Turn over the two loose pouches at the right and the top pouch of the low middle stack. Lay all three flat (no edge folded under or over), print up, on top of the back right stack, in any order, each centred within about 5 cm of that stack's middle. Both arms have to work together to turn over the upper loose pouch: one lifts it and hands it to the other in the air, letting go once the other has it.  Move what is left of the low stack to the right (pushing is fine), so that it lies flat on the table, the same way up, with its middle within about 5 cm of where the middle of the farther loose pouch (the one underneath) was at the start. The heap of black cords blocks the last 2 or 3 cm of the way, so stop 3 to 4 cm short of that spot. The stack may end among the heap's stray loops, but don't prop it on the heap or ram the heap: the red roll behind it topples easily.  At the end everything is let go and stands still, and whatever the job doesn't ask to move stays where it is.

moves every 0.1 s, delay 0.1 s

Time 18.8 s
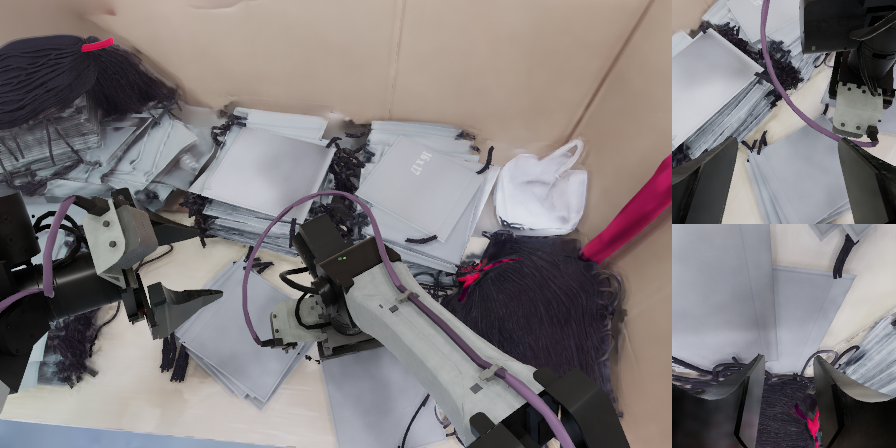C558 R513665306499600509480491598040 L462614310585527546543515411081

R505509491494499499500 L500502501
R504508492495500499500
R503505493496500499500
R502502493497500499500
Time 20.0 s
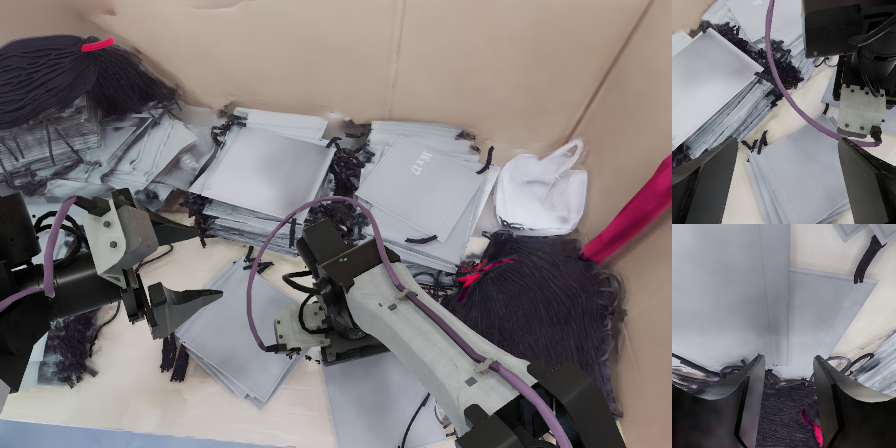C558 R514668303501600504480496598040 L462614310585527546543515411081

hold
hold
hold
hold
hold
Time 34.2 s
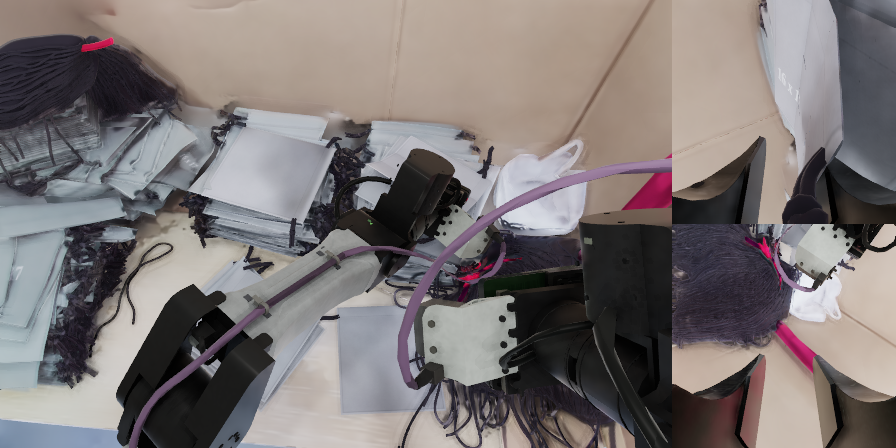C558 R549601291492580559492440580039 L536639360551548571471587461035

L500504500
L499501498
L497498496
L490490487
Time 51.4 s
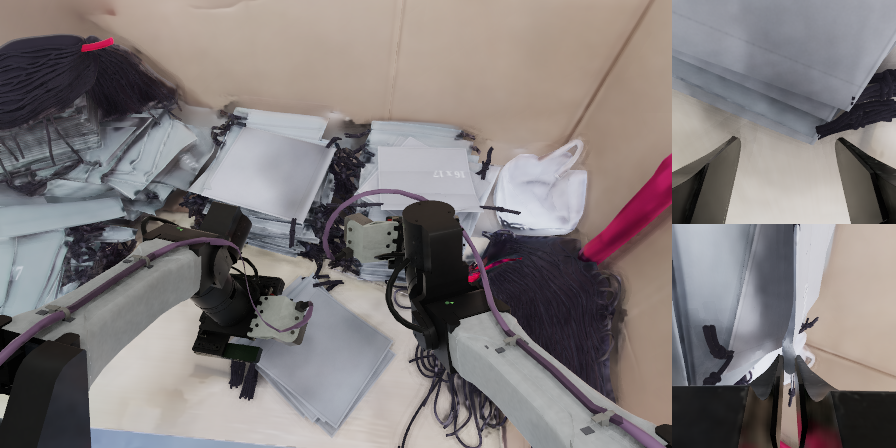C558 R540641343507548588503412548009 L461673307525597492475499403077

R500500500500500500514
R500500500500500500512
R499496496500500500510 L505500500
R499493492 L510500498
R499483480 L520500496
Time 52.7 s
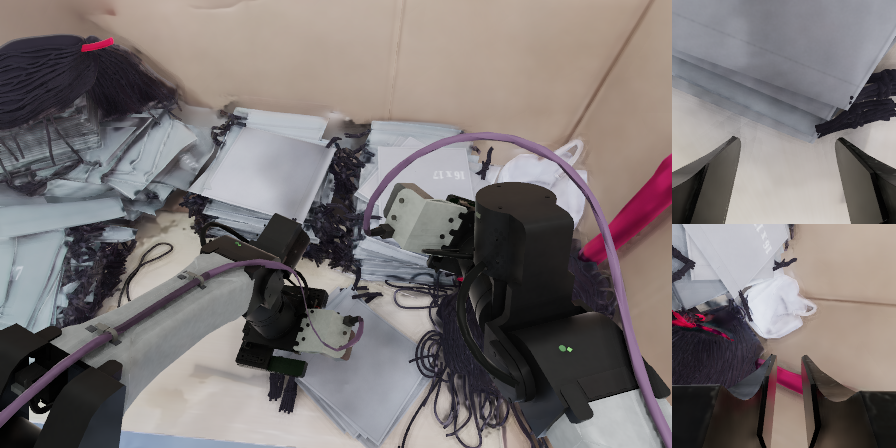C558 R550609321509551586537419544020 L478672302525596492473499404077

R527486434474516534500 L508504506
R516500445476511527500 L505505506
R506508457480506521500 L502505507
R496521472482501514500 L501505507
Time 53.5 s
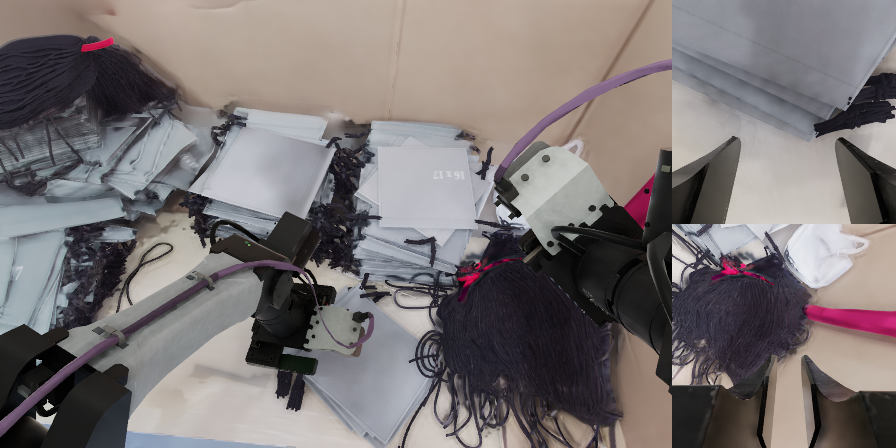C558 R561599302504569573570446547020 L481671303526596493475500403077

R500509496494500503500 L498505502
R500508497495500502500 L499502502
R500505498496500501500
R499503499
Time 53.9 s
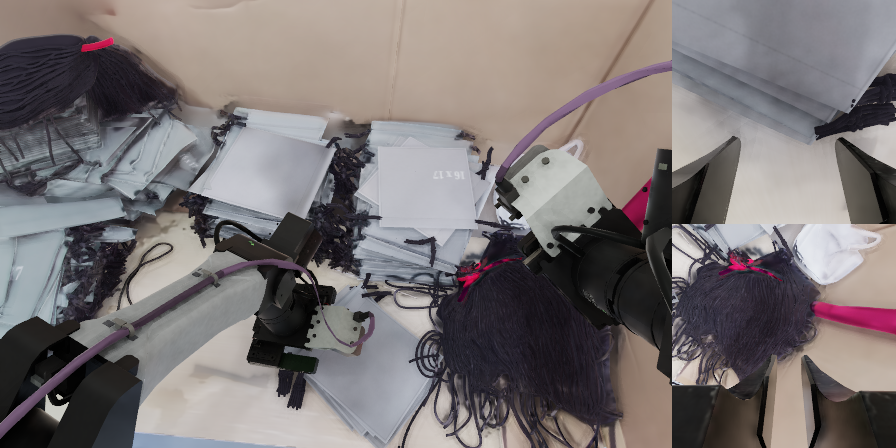C558 R561601301502572570571450549020 L480673304525597493475499403077

hold
hold
hold
hold
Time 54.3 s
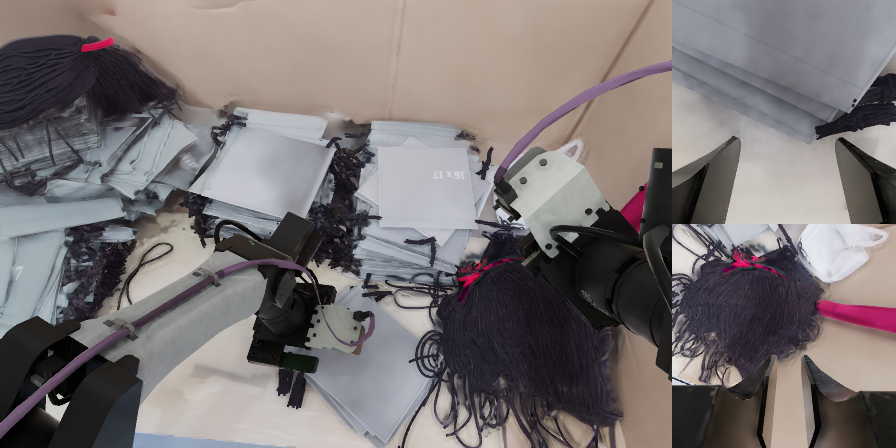C558 R560601301502573568572451550020 L480673304524597493475500403077

L497498500
L495496501
L486484503
L476473505
L466453505
L457435503
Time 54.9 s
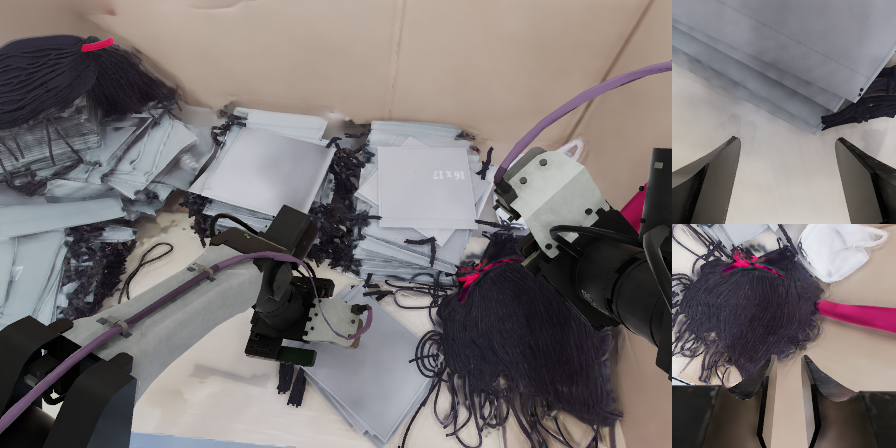C558 R560601301502573568572451550020 L478670307525597495476501403077

L457422499498502500500
L459419493497503500500
L466440483494504501500
L474460476492504502500
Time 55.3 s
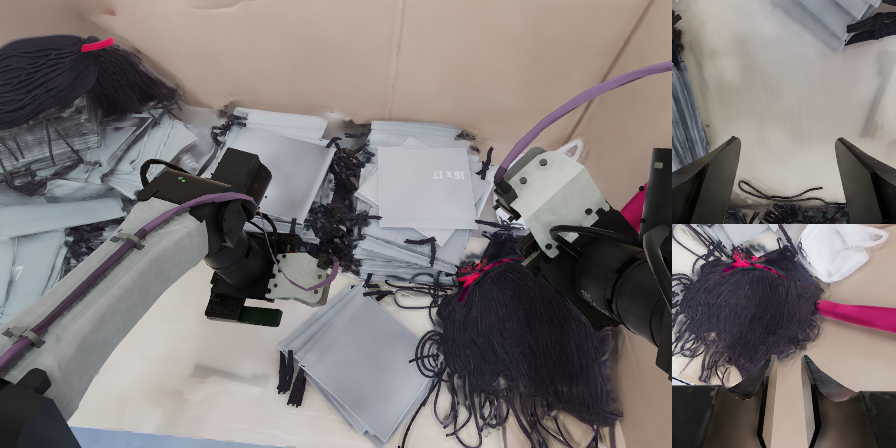C558 R560601301502573568572451550020 L468649315526597501478507403077

L482479472491504502500
L488486476493503501500
L490489481495502500500
L491489485497501500500
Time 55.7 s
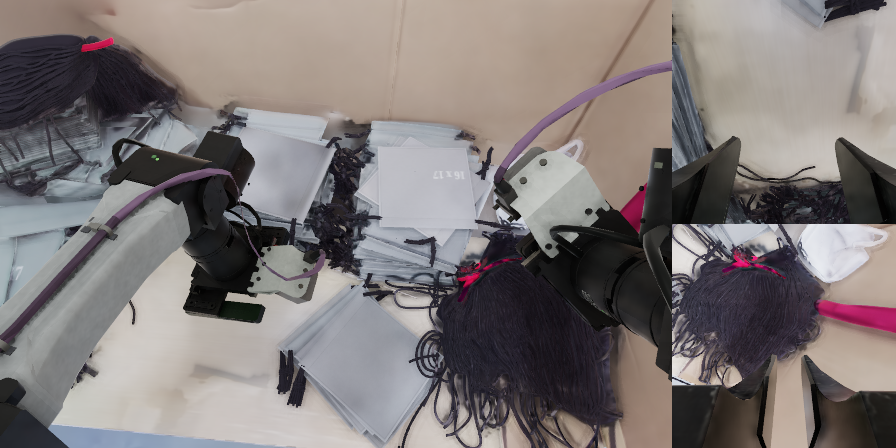C558 R560601301502573568572451550020 L465644312524597495475501403077

L492489487
L492489487
L493489489
L496491491
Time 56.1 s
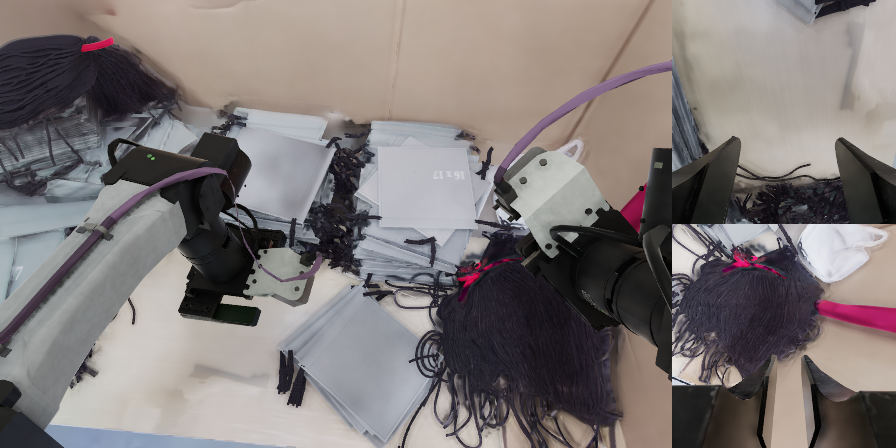C558 R560601301502573568572451550020 L463643311524597494475500403077

L499495494
L501500497
L501502499
L502502500
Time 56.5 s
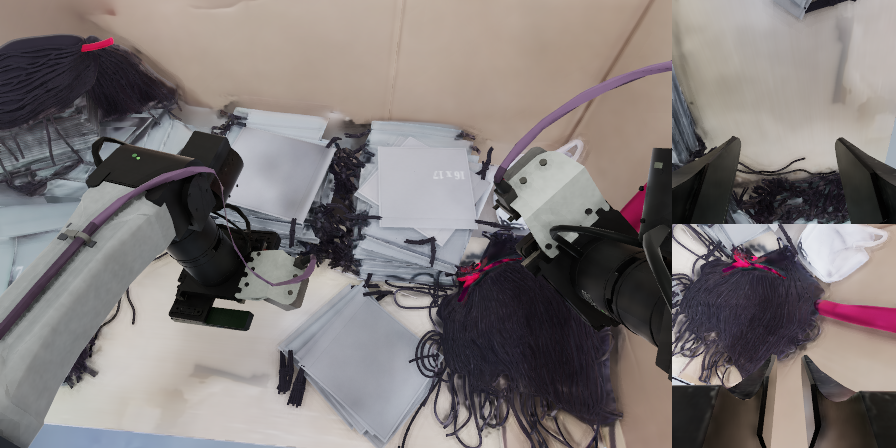C558 R560601301502573568572451550020 L462641309524597493475500403077

L502502500
L501502500
L501502500
L501502500
L501502501
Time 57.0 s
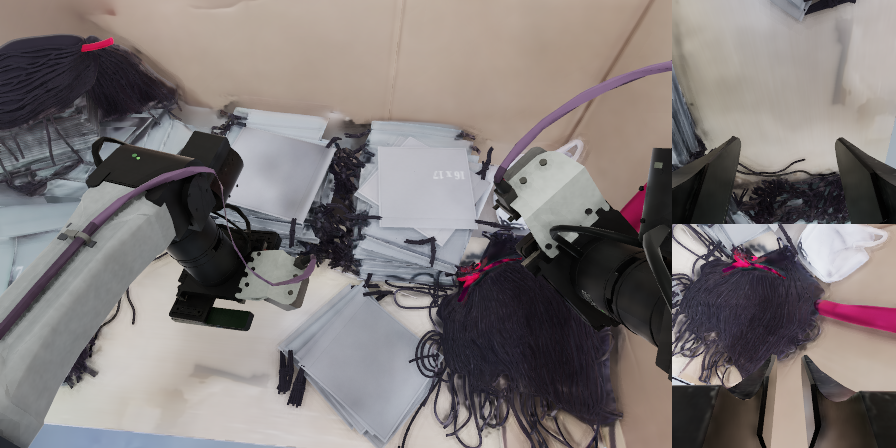C558 R561601301502573568572451550020 L463641309524597493475499403077

L500502501
L500502501
L500502501
L500502501
L500502501
L500502501
L500502501
L500502501
L500502500
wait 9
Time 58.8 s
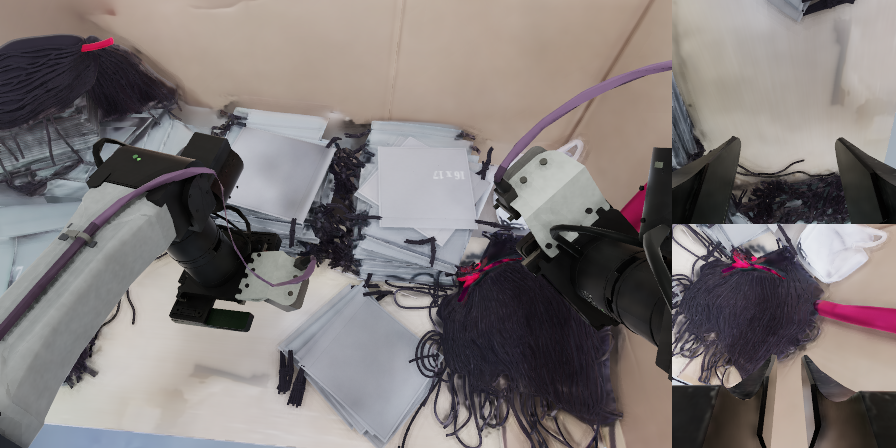C558 R561601301502573569572451550020 L463641308524597493475499403077

done
